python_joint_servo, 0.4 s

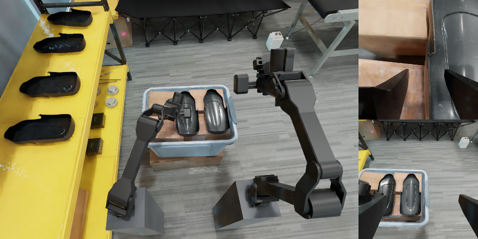R joints 0 69 74 -45 1 0, 348 -250 310, 76 -1 -65, 0 -100 1, 86. L joints -24 164 108 -7 -10 -21, 528 43 -168, 47 -3 -88, -3 -100 2, 43. Camera -125 36 860, 52 -1 -86, -7 -100 -3
right.servo_j([0.007, 1.208, 1.285, -0.784, 0.014, -0.006])
right.gripper.move(0.086)
left.servo_j([-0.424, 2.856, 1.882, -0.129, -0.166, -0.362])
left.gripper.move(0.043)

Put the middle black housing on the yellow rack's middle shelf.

left.servo_j([-0.421, 2.917, 1.933, -0.116, -0.164, -0.351])
left.gripper.move(0.000)
